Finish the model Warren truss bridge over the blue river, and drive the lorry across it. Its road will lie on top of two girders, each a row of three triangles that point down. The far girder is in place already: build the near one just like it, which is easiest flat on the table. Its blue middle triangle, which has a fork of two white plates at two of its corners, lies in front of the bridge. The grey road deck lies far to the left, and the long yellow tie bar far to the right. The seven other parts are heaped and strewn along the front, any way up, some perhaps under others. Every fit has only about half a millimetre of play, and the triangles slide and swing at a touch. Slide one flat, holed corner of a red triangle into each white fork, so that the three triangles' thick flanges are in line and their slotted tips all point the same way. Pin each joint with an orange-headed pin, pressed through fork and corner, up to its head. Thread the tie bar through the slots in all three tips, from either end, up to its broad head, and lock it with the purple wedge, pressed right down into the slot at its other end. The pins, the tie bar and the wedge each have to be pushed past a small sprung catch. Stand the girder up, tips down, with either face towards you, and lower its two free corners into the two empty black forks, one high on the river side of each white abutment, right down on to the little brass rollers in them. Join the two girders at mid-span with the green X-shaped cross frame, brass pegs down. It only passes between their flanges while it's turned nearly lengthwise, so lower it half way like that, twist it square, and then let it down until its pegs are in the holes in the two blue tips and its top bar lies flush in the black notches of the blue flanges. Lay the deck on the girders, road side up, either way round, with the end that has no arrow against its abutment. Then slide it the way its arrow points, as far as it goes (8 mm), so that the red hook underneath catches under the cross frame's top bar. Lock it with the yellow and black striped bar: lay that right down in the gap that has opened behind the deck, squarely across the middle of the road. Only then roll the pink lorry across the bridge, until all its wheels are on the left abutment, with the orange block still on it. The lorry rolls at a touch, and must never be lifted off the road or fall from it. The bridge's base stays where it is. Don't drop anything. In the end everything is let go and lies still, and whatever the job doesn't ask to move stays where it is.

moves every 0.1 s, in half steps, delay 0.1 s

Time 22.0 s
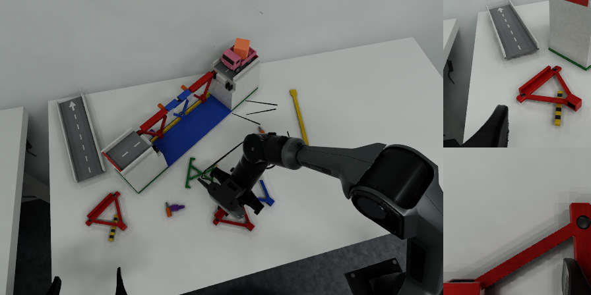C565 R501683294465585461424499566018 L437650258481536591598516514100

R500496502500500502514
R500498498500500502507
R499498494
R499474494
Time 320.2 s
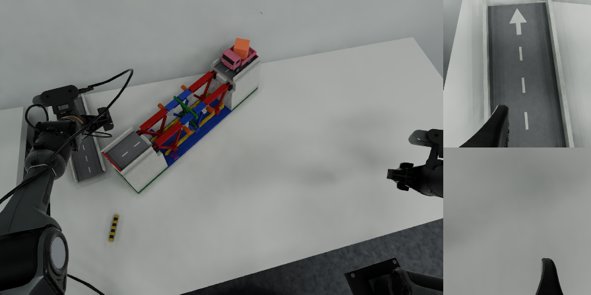C565 R601655307507591541599500483044 L411666346478577560594502533100

L489490512514498503500
L491494512512500503500
L493492513509500504500
L494488515511502505500
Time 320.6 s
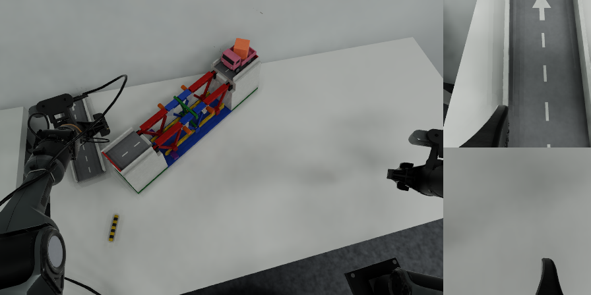C565 R601655307507591541599500483044 L408671343475577558592501539100

L498482518511504505500
L497480520511504505500
L497478520511504505500
L499478520511504505500
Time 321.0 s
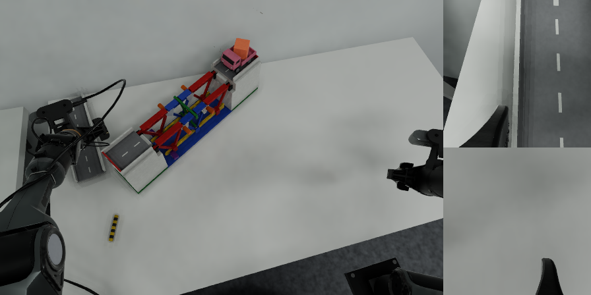C565 R601655307507591541599500483044 L407673342474578557591500541100

L499480520511504505500
L500476525511506505500
L502470525511508505500
L503466528511508505500
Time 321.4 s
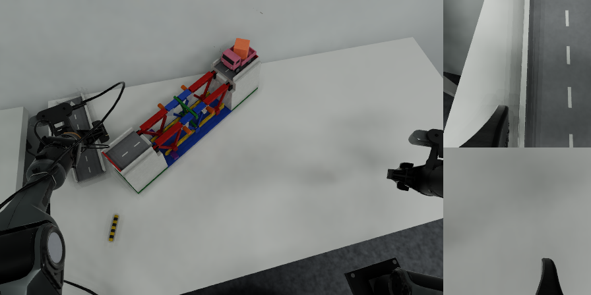C565 R601655307507591541599500483044 L406676341473578556590500543100

L505464528513508505500
L505464528513508505500
L505464528513508505500
L504468524511508505500
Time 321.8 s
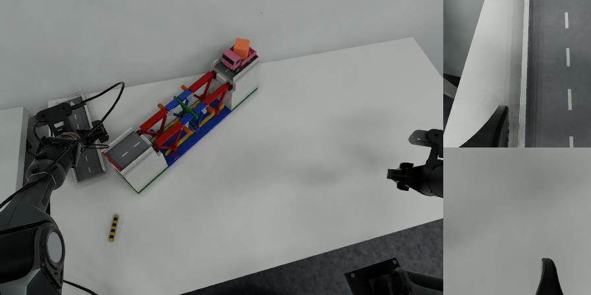C565 R601655307507591541599500483044 L406675342473578557591500542100

L503472519507506504500
L503476513505504503500
L504484509
L503490503
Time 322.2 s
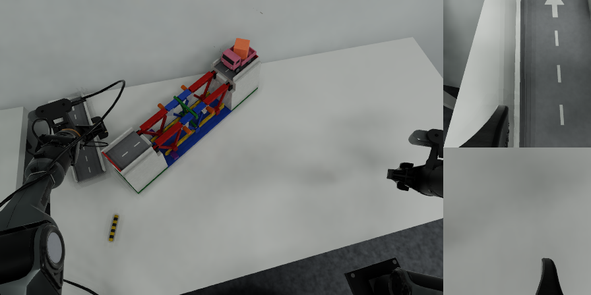C565 R601655307507591541599500483044 L406673344474575560592501539100

L502496500
L502498500
hold
hold
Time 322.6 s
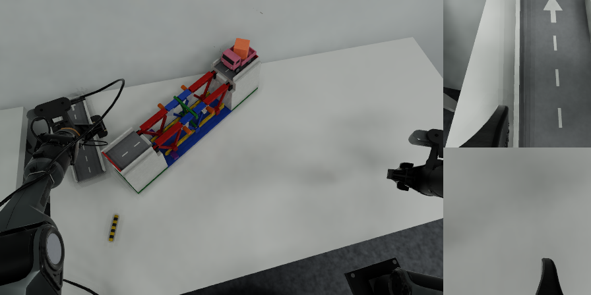C565 R601655307507591541599500483044 L405672344473575561592501539100

hold
L486510517
L474516531
L474522529
L474540514496498499500
L476550506494498499500
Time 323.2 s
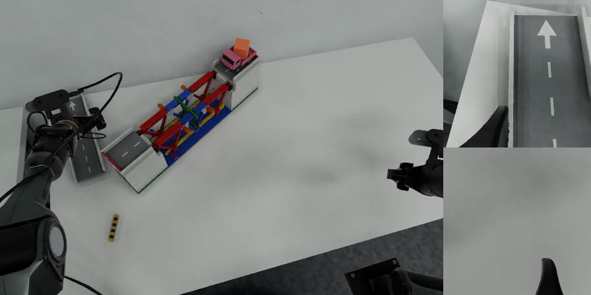C565 R601655307507591541599500483044 L404671350474572564592500538100

L481546503494498499500
L485542501
L490536498
L493532496
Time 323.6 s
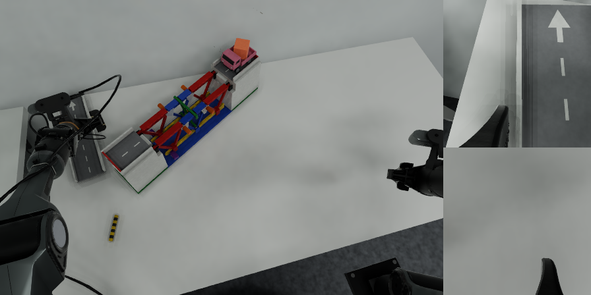C565 R601655307507591541599500483044 L402676351474574562592500539100

L495532497
L495530495
L496534493
L498536493
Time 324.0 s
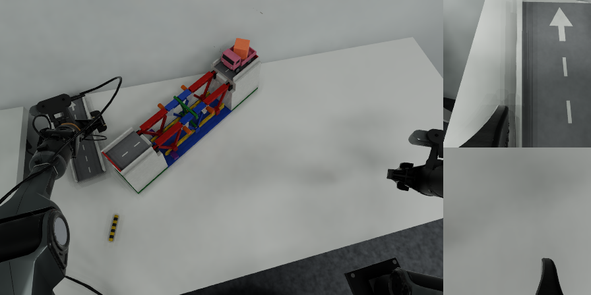C565 R601655307507591541599500483044 L402678352474573563592499539100

L498536493
L498532491
L498526491
L498524491
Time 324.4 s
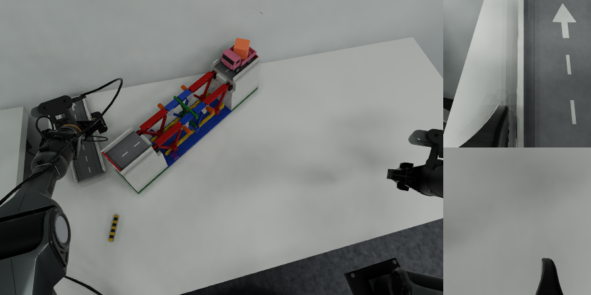C565 R601655307507591541599500483044 L401679352473573563592499540100

L498524491
L498524491
L498520491
L499512494
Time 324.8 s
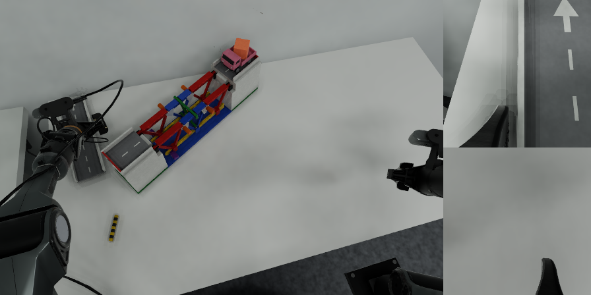C565 R601655307507591541599500483044 L402681352474574562592499539100

L499504498
hold
hold
L498500500500500500466
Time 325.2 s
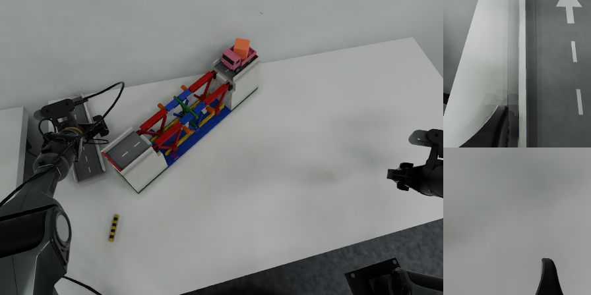C565 R601655307507591541599500483044 L402682351474574562592500539100

L498500500500500500466
L498500500500500500480
L500500500500500498490
L500500500500500498490
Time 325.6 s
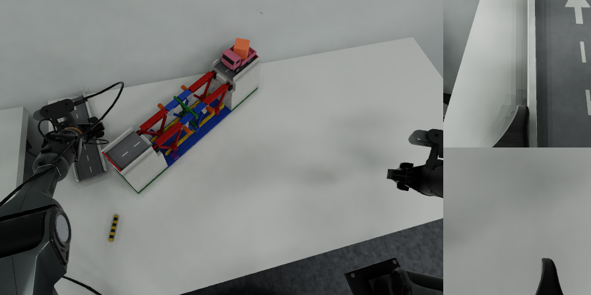C565 R601655307507591541599500483044 L401682351474574562592500539076

L500500500500500500490
hold
hold
L495480495
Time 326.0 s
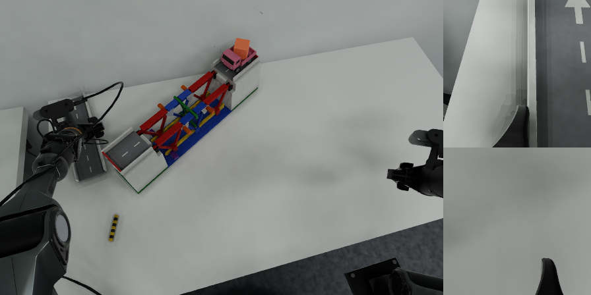C565 R601655307507591541599500483044 L401682351474574562592500539076

L490460491
L487432485502498500490
L486406482506498501490
L485370484515498506490
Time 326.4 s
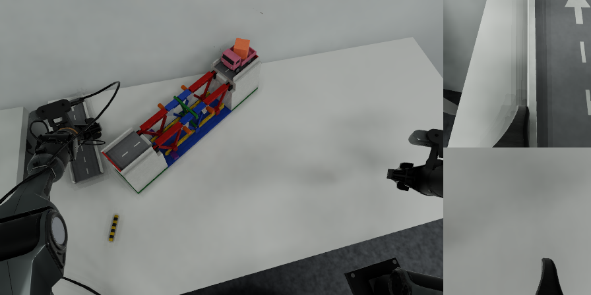C565 R601655307507591541599500483044 L400678348474575561592500540076

L485348484518500509490
L486340482520500509490
L487338478520500509490
L502346482519506507490
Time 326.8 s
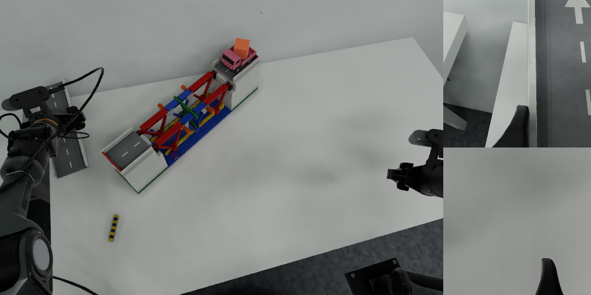C565 R601655307507591541599500483044 L398658346471569566592500540076

L518352486517512506490
L546382497509520504490
L566406508505526503490
L573426514503528503490
